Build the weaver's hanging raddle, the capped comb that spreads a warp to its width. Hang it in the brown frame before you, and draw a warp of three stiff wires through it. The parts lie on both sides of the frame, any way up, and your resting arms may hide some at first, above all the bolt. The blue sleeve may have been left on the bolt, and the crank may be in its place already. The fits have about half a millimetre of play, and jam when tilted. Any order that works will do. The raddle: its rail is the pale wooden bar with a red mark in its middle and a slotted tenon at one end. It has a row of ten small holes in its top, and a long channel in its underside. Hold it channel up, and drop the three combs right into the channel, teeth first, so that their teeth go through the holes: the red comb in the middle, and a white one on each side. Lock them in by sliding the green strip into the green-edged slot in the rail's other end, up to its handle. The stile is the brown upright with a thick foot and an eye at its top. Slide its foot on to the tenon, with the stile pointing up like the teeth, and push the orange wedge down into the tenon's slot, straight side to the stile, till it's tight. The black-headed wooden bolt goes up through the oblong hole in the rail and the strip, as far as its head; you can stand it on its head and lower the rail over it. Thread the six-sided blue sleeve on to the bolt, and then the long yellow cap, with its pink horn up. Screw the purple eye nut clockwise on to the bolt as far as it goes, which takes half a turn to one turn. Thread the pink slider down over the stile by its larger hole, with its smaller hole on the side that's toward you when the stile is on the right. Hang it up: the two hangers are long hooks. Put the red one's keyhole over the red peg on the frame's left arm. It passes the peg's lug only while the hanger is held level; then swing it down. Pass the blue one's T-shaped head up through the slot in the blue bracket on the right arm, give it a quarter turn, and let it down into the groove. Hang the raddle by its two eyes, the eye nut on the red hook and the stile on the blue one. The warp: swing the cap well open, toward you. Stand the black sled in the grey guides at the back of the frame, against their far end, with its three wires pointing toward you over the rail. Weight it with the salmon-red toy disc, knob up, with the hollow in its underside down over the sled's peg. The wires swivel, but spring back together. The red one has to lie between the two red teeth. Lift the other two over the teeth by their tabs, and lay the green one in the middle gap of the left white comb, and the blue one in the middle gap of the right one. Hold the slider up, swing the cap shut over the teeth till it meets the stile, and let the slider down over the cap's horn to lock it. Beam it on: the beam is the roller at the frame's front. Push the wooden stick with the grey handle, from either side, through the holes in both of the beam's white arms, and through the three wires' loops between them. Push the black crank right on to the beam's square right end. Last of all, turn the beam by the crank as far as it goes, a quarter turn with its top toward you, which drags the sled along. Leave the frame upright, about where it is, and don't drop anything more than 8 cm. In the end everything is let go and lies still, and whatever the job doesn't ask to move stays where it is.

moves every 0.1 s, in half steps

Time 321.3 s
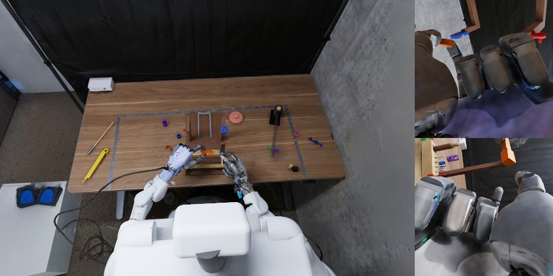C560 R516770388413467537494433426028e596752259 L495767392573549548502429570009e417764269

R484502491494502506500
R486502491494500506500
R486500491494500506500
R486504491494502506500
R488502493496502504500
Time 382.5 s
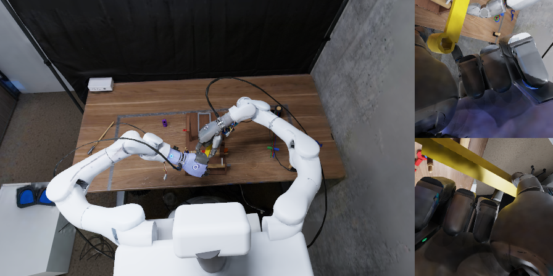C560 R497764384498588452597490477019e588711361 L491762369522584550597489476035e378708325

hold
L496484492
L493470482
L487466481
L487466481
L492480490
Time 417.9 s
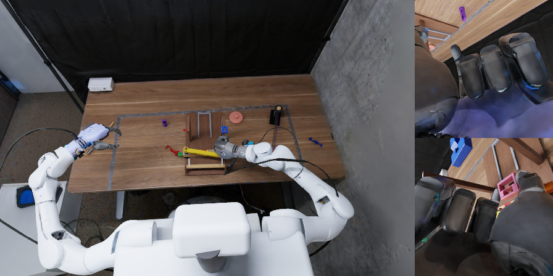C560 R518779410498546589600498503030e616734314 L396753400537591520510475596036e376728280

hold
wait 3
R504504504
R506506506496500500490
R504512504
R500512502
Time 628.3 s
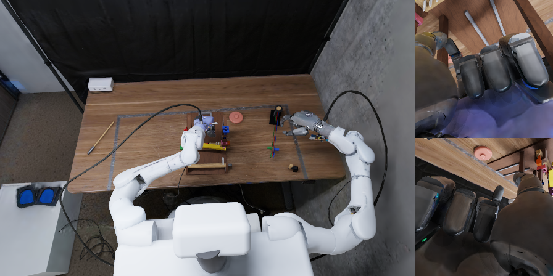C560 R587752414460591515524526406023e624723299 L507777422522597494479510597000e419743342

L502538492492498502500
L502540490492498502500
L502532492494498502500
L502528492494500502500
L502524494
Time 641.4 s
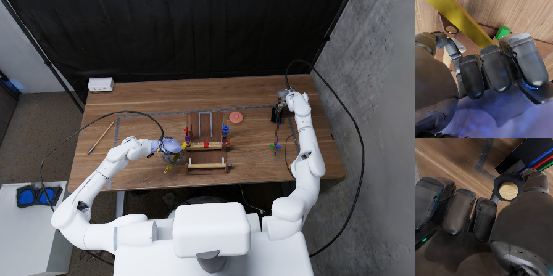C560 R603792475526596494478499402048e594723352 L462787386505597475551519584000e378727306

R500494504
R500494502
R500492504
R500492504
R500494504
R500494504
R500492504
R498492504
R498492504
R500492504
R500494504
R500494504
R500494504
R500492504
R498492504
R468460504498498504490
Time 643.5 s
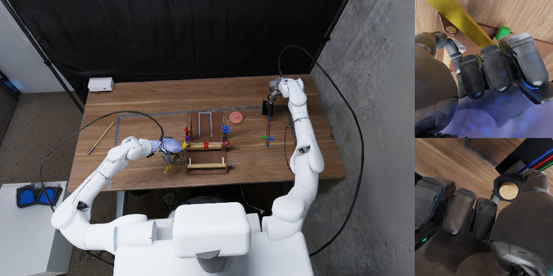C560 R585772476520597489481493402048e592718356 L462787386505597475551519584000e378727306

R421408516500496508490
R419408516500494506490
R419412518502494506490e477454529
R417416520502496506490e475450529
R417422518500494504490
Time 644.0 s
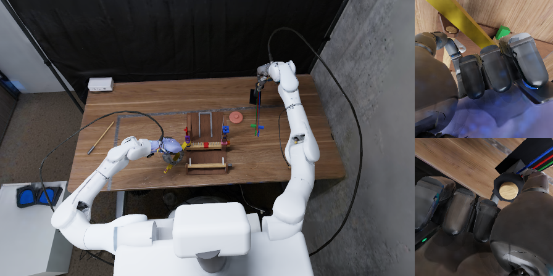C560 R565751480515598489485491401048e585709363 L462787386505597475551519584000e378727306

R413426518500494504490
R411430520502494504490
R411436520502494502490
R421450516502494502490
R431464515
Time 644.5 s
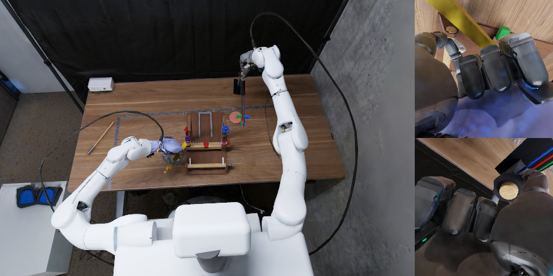C560 R543737484512599491491492401048e572698370 L462787386505597475551519584000e378727306

R437472515502496500490
R462482508e478470507
R460488506e482478505
R451494510502498496490
R421492510504492498490
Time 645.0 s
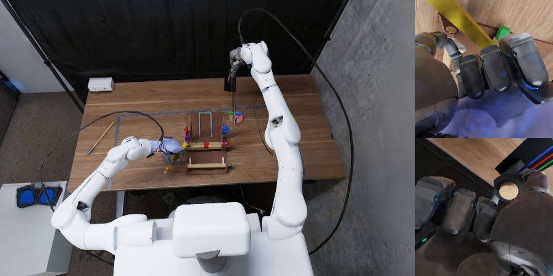C560 R529734487513599492494493400048e564692371 L462787386505597475551519584000e378727306

R424504504504492498490
R438522501504496496490
R438532497504496496490
R436542489504494496490
R445548485504494496490
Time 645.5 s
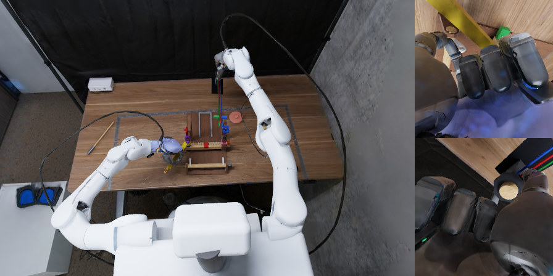C560 R514740486516599497498497400048e557696371 L462787386505597475551519584000e378727306

R449556483504496496490
R453560480502496496490
R457562478502496496490
R461562476502496494490
R475538485
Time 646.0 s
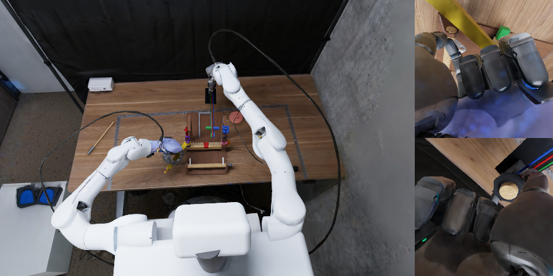C560 R505754482520598499500499400048e556706370 L462787386505597475551519584000e378727306

R477538483e510522494
R479548479504498498490e514530493
R477568471502496494490
R483546479
R485538481
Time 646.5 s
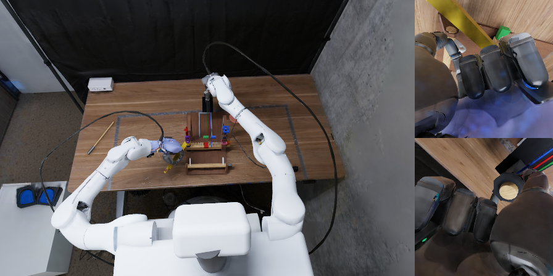C560 R500767477522597500502500400048e557714368 L462787386505597475551519584000e378727306

R485546479502500498490
R483562471500498496490
R489544477
R491530484
R495528488502500498490
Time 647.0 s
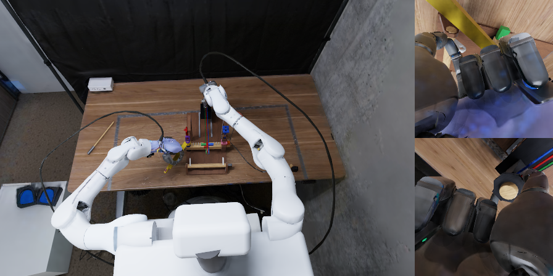C560 R498777472524597501502500400048e557720365 L462787386505597475551519584000e378727306

R495532486
R495526488
R494518492
R496514494
R496512494502500498490
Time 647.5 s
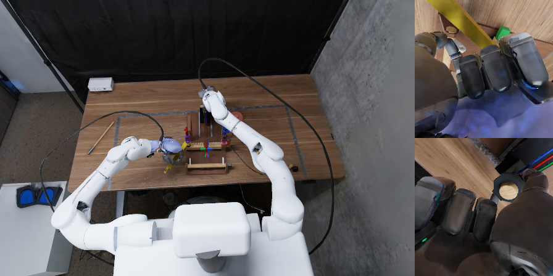C560 R497783469525597501503500400048e557724364 L462787386505597475551519584000e378727306

R496512494
R496512492
R496512494
R498506498
hold
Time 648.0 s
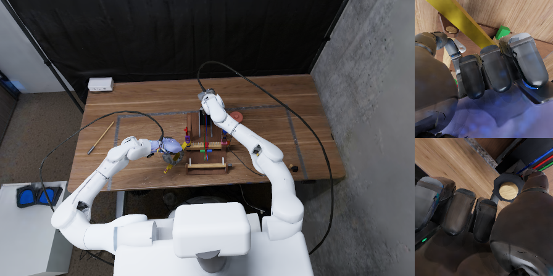C560 R496786468526597501503501400048e558726363 L462787386505597475551519584000e378727306

hold
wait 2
R500508500
R500518500
R502524500
R500522498
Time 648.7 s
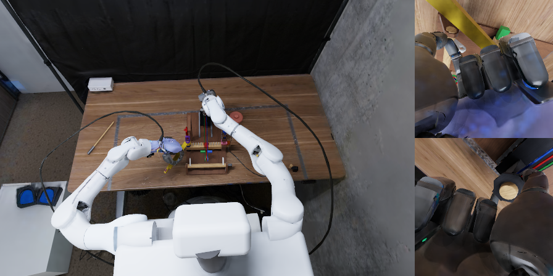C560 R497788468526597502502501400048e557726363 L462787386505597475551519584000e378727306

R498516498
R498516498
R498516500
R496518498
R496512498
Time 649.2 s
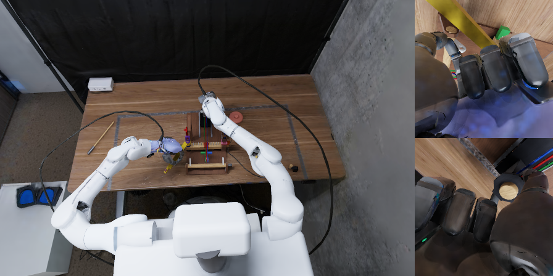C560 R497792468526597502502501400048e556728362 L462787386505597475551519584000e378727306

R498506498
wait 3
R498504498
R496508498
R498510498
R498510498
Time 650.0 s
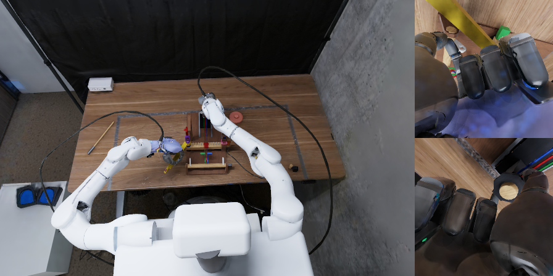C560 R496794468526597502503501400048e556728362 L462787386505597475551519584000e378727306

R500510500
R500512500
R500512498
R500512498
R498508498
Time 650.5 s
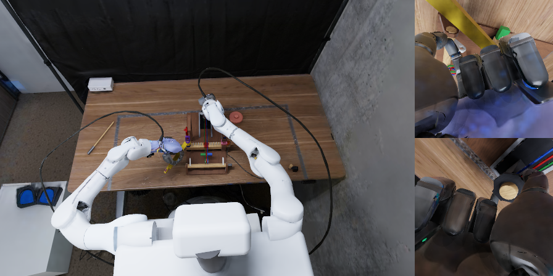C560 R497796468526597502503501400048e555729361 L462787386505597475551519584000e378727306

hold
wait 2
R498502502
R498502504
R500504506
R502504506
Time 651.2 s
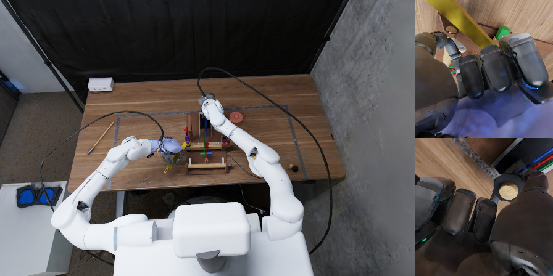C560 R496796469526597502503501400048e554728362 L462787386505597475551519584000e378727306

R502504506
R502504502
R502504498
R502504498
R502504498
R502504498
R502504498
R502504498
R502504498
R502504498
R502504498
R502504498
R502504498
R500502500
R498500500
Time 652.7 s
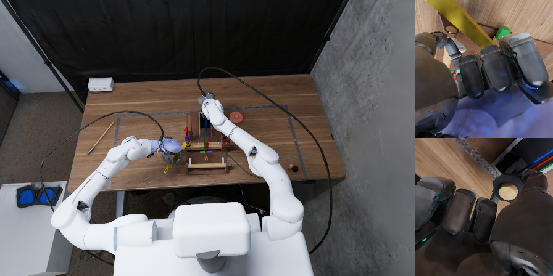C560 R496796469525597502503502400046e554728362 L462787386505597475551519584000e378727306

hold
hold
R500500500500500500514
R500500500500500500508
R500500500500500500506
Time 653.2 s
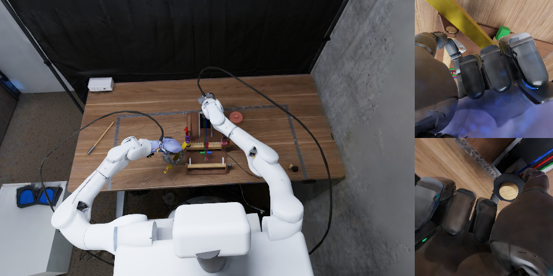C560 R496796469525597502503501400050e553728362 L462787386505597475551519584000e378727306

hold
hold
hold
R502498500500500500511
R504498500500500500511
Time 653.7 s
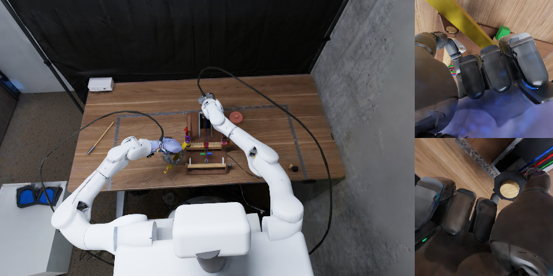C560 R496796469525597502503501400057e554728362 L462787386505597475551519584000e378727306

R504498500500500500505
R506500500
R504500500
R504500498
hold
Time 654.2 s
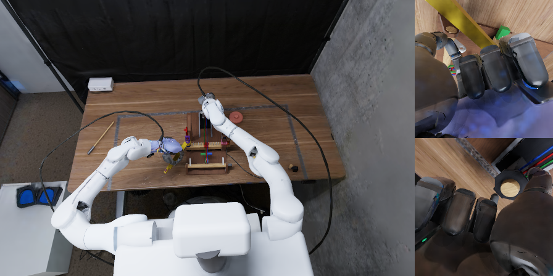C560 R496796469525597502503502400059e554728362 L462787386505597475551519584000e378727306

hold
hold
R504502500
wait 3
R496482500
R492464500
R494450508
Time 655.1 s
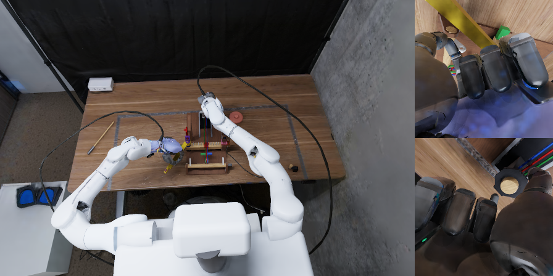C560 R496793469526597501503501400059e555727362 L462787386505597475551519584000e378727306

R503448514
R535476520498498500516
R557502521496496502516
R567514521496498502508
R565518515496498500512
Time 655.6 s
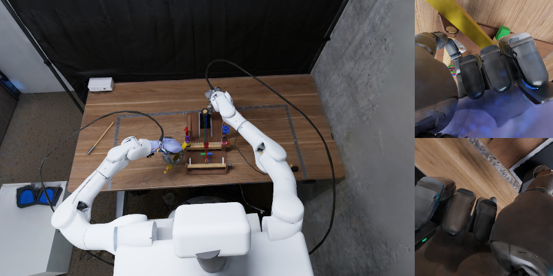C560 R506790473525597500505499400077e561724364 L462787386505597475551519584000e378727306

R562522509496496500511
R562524509498496500505
R564528505498496500509
R562532501498496502508
R560530501
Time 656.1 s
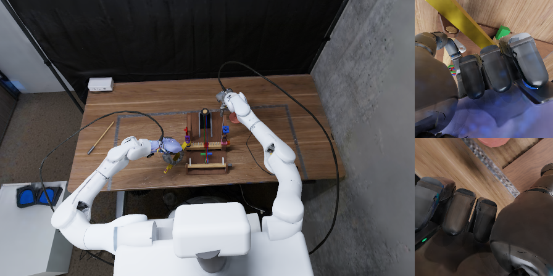C560 R522797475525597499508497400090e570725362 L462787386505597475551519584000e378727306

R560532499
R556532499502498500500
R556530497
R534520496e520496497
R522514499e514494499
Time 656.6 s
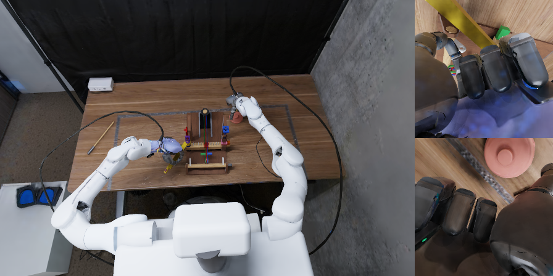C560 R535803474524597499508497400090e576726360 L462787386505597475551519584000e378727306

R522512501502498498500
R528516497
R524516495
R514512497502500498500
R512510499
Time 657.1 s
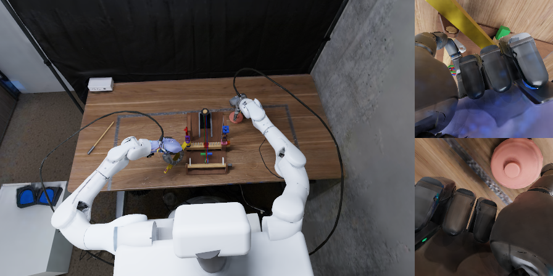C560 R541806474526597501508499400091e579727359 L462787386505597475551519584000e378727306

R512510499
R510508498
R512508499
R512510499
R506506498
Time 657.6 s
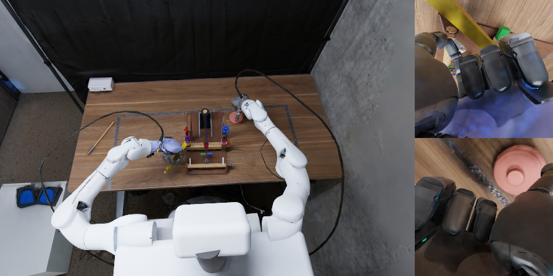C560 R543807475526597502508500400091e580727358 L462787386505597475551519584000e378727306

R502504498
hold
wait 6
R504516498
R508532498502498500500
R506528496
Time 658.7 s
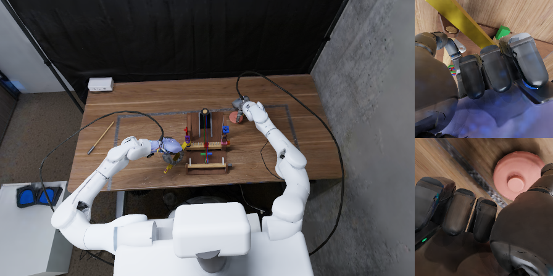C560 R545810475526597503509500400091e580728358 L462787386505597475551519584000e378727306

R502524496
R500518500
R502520498500498500500
R502518498
R502516498500498500500
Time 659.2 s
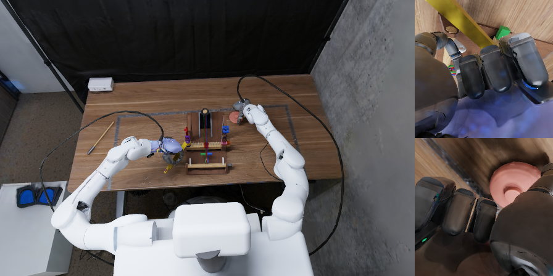C560 R546816474525597503510500400091e578729358 L462787386505597475551519584000e378727306

R500516498
R500514498502498500500
R496506498
R494502498
R494502498
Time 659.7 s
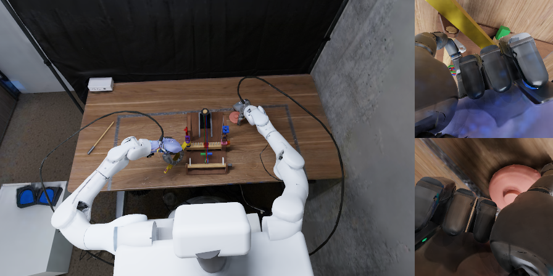C560 R547817474525597504511502401091e578729357 L462787386505597475551519584000e378727306

R494502498
R494502498
R494502498
R494502498
R494502498
R494502498
R494502498
R494502498
R496502498
R496502498
R496502498
R496502498
R496502498500498500460
R496502498500498500460
R500500500500500500460
R500500500500500500460
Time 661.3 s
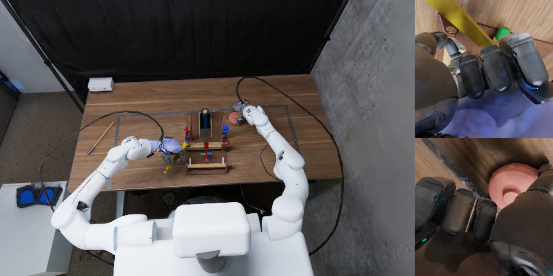C560 R545817473525597504512501401084e578729357 L462787386505597475551519584000e378727306

R500500498500500500460
hold
R502486500
R504470500
R506458504
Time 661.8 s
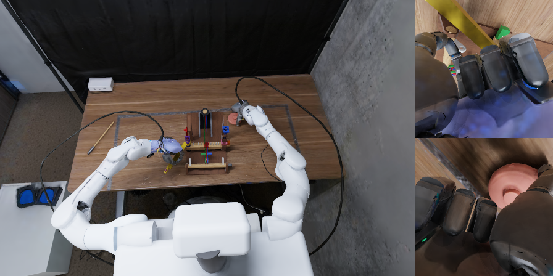C560 R544816472525597503513500401084e580729357 L462787386505597475551519584000e378727306

R507450512
R505464512
R505476512
R512488509
R512488509
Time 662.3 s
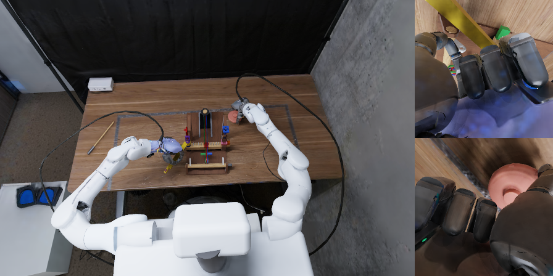C560 R544811472525597504513500401084e582728356 L462787386505597475551519584000e378727306

R512488509
R510490508
R510490508
R512490509
R512490509
R510490508
R510490508
R512490509
R510490508
R474466501502504500490
R440440495500508502490
R416416496502508504490
R418408500504510504490
